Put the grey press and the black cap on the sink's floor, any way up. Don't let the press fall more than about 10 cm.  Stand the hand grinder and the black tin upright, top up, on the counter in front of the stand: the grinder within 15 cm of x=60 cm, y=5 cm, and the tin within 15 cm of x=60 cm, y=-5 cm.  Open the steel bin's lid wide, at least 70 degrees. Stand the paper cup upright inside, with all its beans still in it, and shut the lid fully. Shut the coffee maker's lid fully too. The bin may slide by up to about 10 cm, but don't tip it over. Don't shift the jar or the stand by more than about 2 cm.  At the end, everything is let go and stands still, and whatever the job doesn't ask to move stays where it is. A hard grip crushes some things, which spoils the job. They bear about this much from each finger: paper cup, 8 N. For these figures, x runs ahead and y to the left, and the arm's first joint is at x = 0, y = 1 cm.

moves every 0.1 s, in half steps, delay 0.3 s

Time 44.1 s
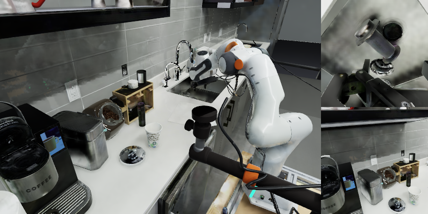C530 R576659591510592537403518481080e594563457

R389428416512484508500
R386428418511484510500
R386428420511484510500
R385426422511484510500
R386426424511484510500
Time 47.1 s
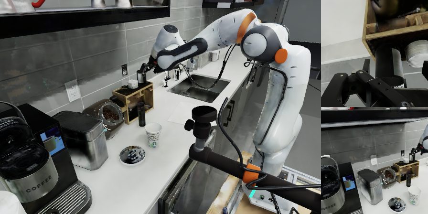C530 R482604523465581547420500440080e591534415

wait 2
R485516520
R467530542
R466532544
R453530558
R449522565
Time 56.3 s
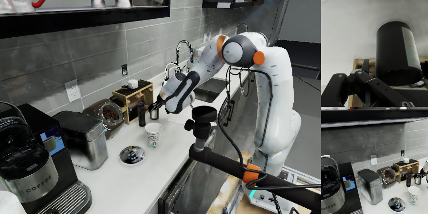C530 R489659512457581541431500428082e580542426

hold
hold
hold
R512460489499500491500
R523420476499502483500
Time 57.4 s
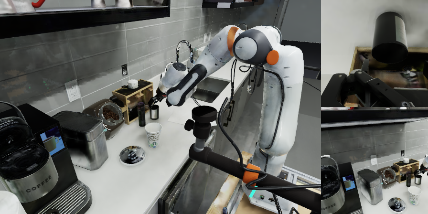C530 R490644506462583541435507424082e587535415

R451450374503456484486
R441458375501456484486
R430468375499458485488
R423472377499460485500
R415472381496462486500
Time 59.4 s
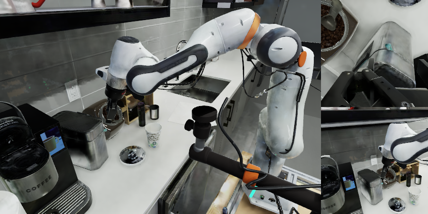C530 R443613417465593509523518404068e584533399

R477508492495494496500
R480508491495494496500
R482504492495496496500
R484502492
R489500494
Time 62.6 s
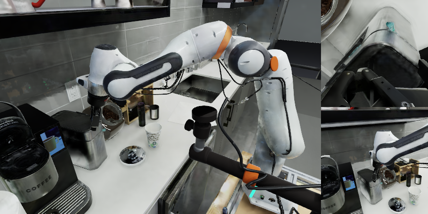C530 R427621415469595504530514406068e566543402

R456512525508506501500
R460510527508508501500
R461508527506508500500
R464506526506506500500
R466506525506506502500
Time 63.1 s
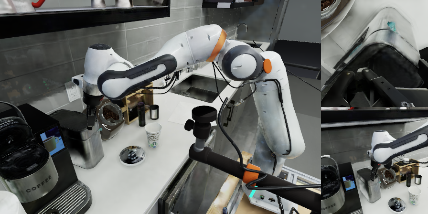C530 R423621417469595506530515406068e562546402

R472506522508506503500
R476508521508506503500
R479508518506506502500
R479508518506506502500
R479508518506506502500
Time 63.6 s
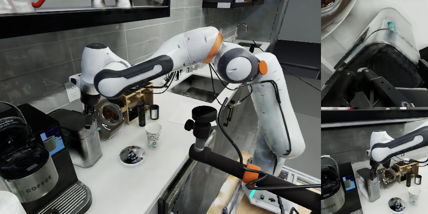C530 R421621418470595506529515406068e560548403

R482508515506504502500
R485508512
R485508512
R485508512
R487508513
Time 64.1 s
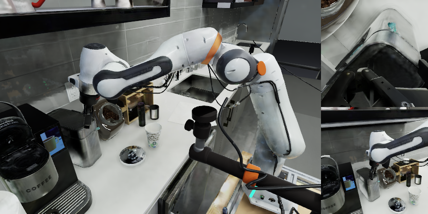C530 R420621419471595508528517406069e559548403

R487508513
R487508513
R487508513
R487508513
R487508513
R487508513
R483504513496502505500
R478498516491502508500
R478494516487502508500
R480492515482502511500
R480490515479500512500
R480486516478498514500
R482482517476498515500
R482482517475500517500
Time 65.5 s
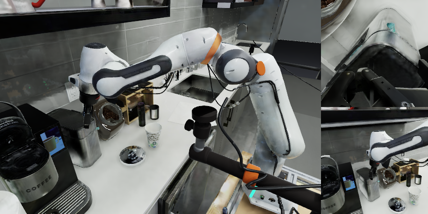C530 R420621419470595505526513404069e559549403

R484480518472500520500
R485480520472500520500
R485480520472500522500
R486480523471502524500
R488480523471502524500
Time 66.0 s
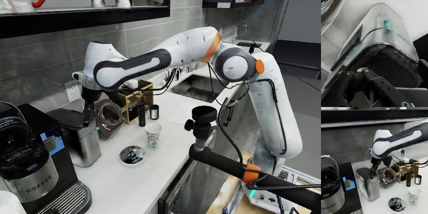C530 R420619418468594492527501404069e560548406

R487480525471504524500
R489480526473504525500
R489482526473506525500
R489482526473506525500
R489482526473508525500
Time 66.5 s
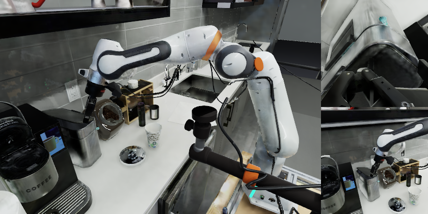C530 R420617419463589474528484405069e561548411

R489482528473508525500
R491482528473508523500
R491484528473510523500
R491484528473510523500
R491484528472510520500
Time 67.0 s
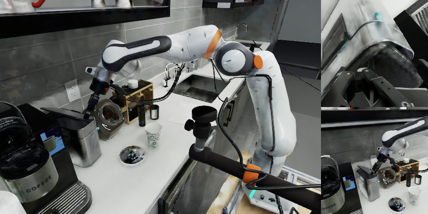C530 R420614419457580458530469410069e563548415

R491484528472510520500
R491484528470508520500
R489486526470508520500
R491490522478508516500
R487492519487508513500
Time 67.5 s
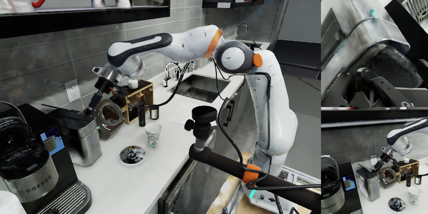C530 R421612421451568446531457416069e565548419

R487496515493508508500
R485496512495508509500
R486498510496508507500
R486498510496508507500
R486498510496508507500
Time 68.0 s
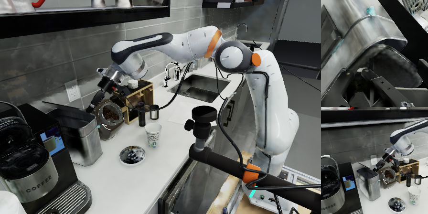C530 R421611423448561440533450420069e567548421

R486498510496508507500
R486498510496508507500
R486498510496508507500
R486498510496508507500
R486498510496508507500
R486498510496508507500
R505492504502510507500
R525488496508514507500
R535486491522520505470
R545480485533524503470
R542478482544528500472
R539484484552530496482
R537488485555532493491
R535492491555532493500
R537494489553530492500
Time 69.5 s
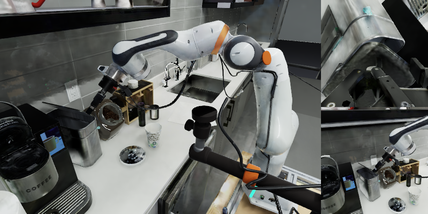C530 R423609421444566450529459414048e571543417

R540494488553528492500
R540494488552528494500
R538490487552526496500
R536488487549526499500
R534488486548524501500
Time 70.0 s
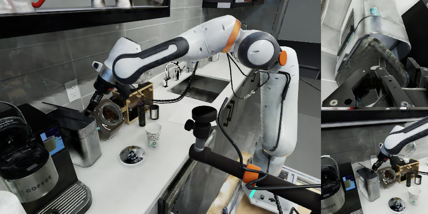C530 R424607418444582489510493401038e575538405

R532486485546524501500
R533488484547524499500
R532486485547524499500
R526482485547524499500
R522478486549524499500
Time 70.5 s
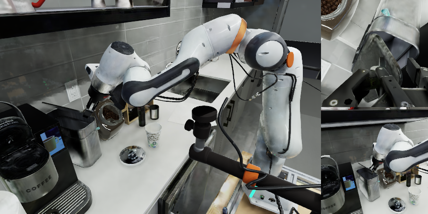C530 R424606416445581521496523403038e576536400

R515480486549522499500
R508486484548522501500
R504492482546522501500
R501500485532514500500
R499504489518508497500
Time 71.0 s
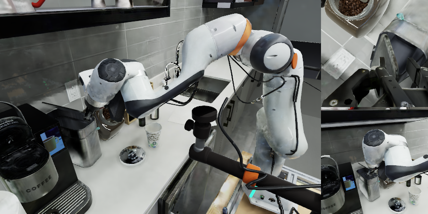C530 R428603414452567557480555419038e575537395

R501506496508502496500
R503502503
R506502500
R510504495
R509506492
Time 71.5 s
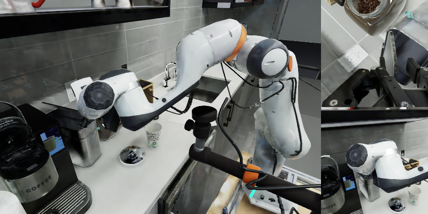C530 R427602412457556571474567431038e570540391

R509506492
R508506494
R507506498
R506504500
R506502500
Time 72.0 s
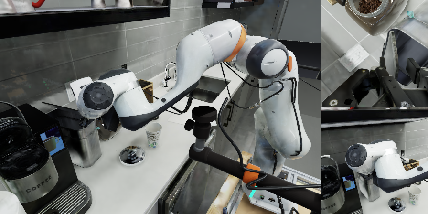C530 R427602412457556571473568431038e570540391

R506500500
R504498499
R504498501
R504498501
R504498501
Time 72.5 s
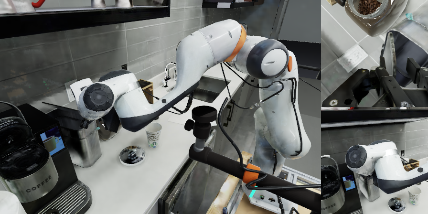C530 R428603412458556571475568432038e570540391

R504498501
R504498501
R504498501
hold
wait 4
R487516519
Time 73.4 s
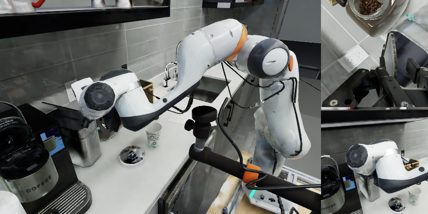C530 R428602412458556571475568432038e570539391

R475532538502500501500
R466542550504498499500
R454550554
R450548549
R448542542
R454526525
R458512511
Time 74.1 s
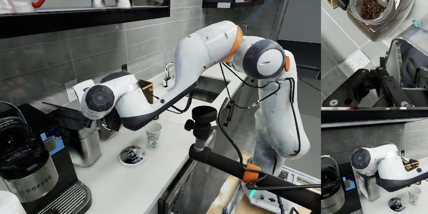C530 R428607419459556572475570433038e569540393

R461504502501498504500
R465500499503498505500
R466500499503498505462
R471504499501498504462
R479506499501498503464
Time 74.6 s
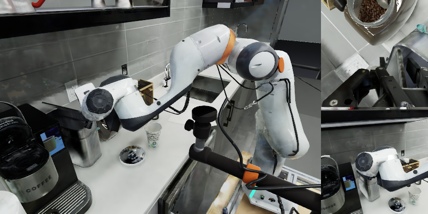C530 R426611423460556572476570433038e566542394

R487504500501500503474
R496500501501500503483
R500496500499500502492
R502494501499500502494
R502494501499500502494
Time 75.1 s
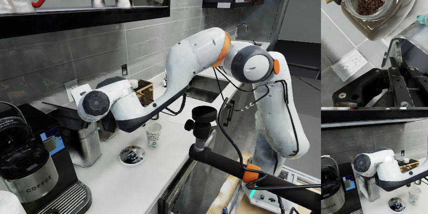C530 R421612423458555572476570433009e563544394

R502494501499500502494
R502494501
R502496501
R502496501
R502496501
R502496501
R502496501
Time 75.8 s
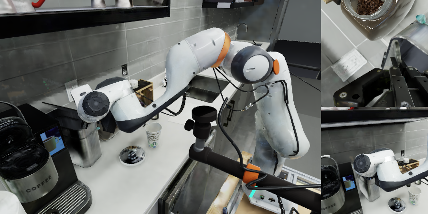C530 R421612423458555572476570433006e563544394

R503498505490500505494
R504500508480500508494
R507498511472500509494
R510498514465500509494
R512498515463500511494
R512498515461500510494
R512500515461500510494
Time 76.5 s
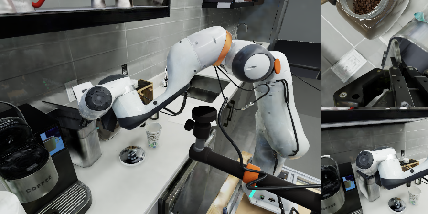C530 R421611424455558568473564428006e565543395

R512502515461500510494
R512502515463498509494
R513504513463498509494
R513504513464498507494
R511506510462498506494
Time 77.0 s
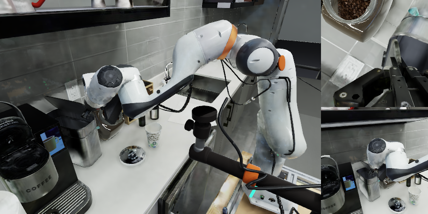C530 R422609426449567554467543416006e570540399

R511506510462498506494
R511508510464498507494
R514510509463498509494
R514510509463498509494
R517510506466496508494
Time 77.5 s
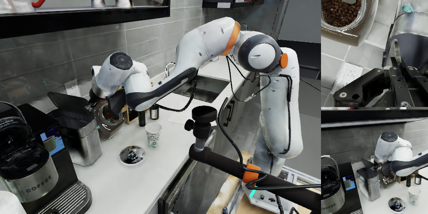C530 R422608429444573539465521409006e574538402

R520510503468496506494
R532508494478496503494
R542506487487496500494
R551504479492496497494
R554500476495498496494
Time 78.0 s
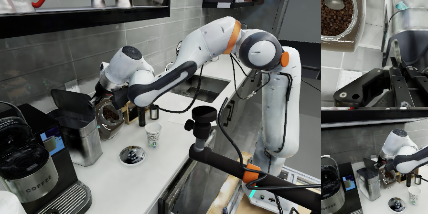C530 R423607432438575525465502406006e576537404

R555498474496496494494
R546498475497496495494
R543496479497496495494
R540496480
R539494479
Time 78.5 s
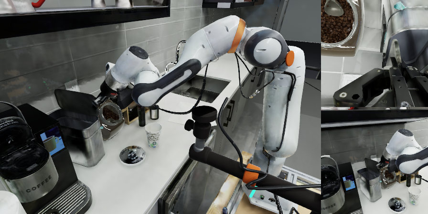C530 R427608431437575521465497406006e580535404

R540494480
R538494481
R531494483
R527492484
R522492486
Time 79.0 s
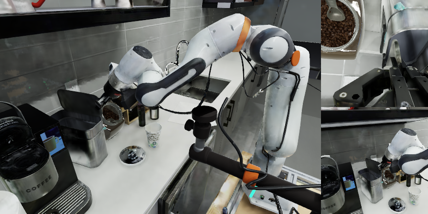C530 R432608430437575520466496406006e583534402

R519492487
R517492487
R517492487
R515492488499498497520
R512494489499498497520
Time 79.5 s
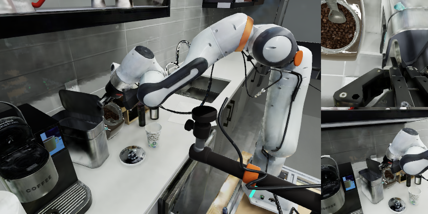C530 R433608430438575520466496406006e585533401

R508494494501500498519
R509512499499500496511
R507528504500500494500
R503532505498500493500
R498522506
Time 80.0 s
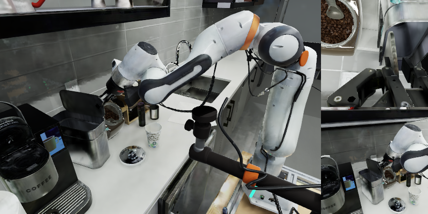C530 R435603427436574519467496406025e587532400

R493512502
R489506501
R487502500
R489498501
R489494501
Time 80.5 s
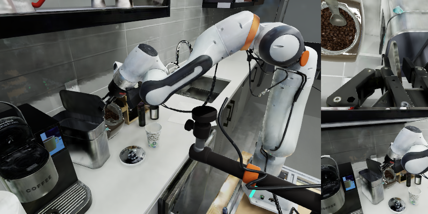C530 R437607428438576519467497406026e588532400

R492494499
R494496498
hold
hold
hold
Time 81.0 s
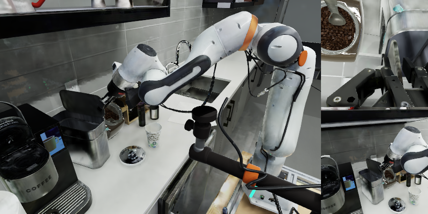C530 R436607428438576518467496406026e587532400

hold
R528478486494514500500
R554458472486528497500
R588462477478540495500
R616470486475546492500
R639496506473550491500
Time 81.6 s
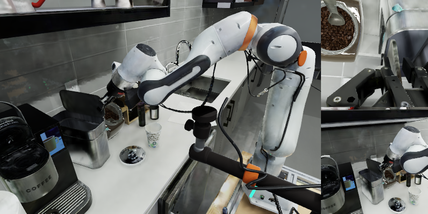C530 R436607428439577518465495406026e587532400

R652522523472550489500
R657540535472550489500
R657548542471552486500
R652552544470552488500
R646554542472552489500
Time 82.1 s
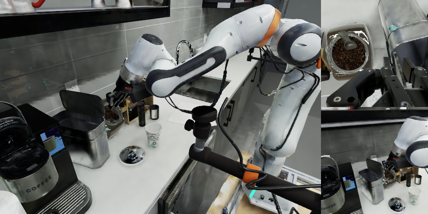C530 R452605426449584519443484419026e598529394

R638558542472552489500
R634560541472552489500
R630564541470550488500
R625566542470550488500
R621568541470550488500
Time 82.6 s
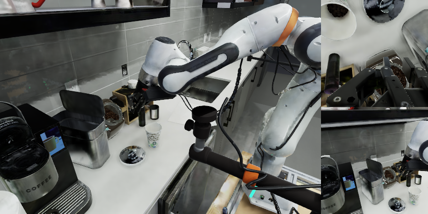C530 R474615433463592515421478443026e608528391

R619568542470552488500
R616568539472552489500
R616568539472552489500
R586548527479540493500
R558526515489526496500
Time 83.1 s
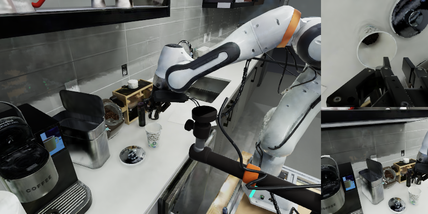C530 R491627440474596505408477468026e612528390

R534508505496516499500
R523498499500512500500
R522498499500510500500
R522498499500510500500
R520498498502508501500
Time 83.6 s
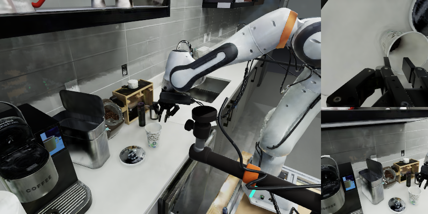C530 R503636445479598497403479487026e612528391

R516498501
R511498504
R504498506
R500500506
R496502505
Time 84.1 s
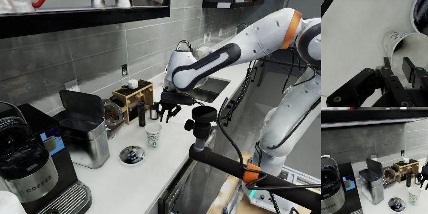C530 R505635444479598497403479492026e615528390

R496504505
R496504505
R496504505
R496504505
R496502505
R494502504
R494504504
R495504503
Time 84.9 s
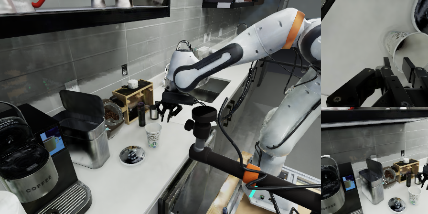C530 R506635444479598498403479492026e616528389

R496504501
R497502501
hold
hold
R498496499
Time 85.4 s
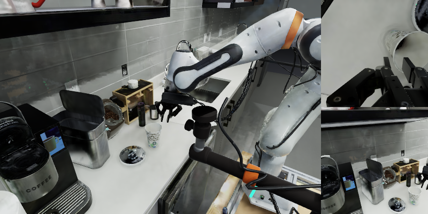C530 R506636445479598499403479492026e615528389

R498496499
R489520501
R483540501
R481548500
R482556496
R485552493
R488544492
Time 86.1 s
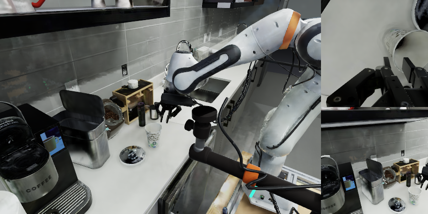C530 R505637446478598499403478492026e614528390

R491532491
R493526489
R495522490
R496522488
R496524488
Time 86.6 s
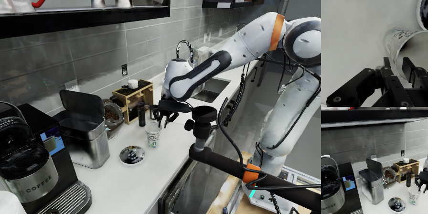C530 R503646447479598499402479492026e607528394

R496524488
R497522489
R498516487
R500510487
R500506487
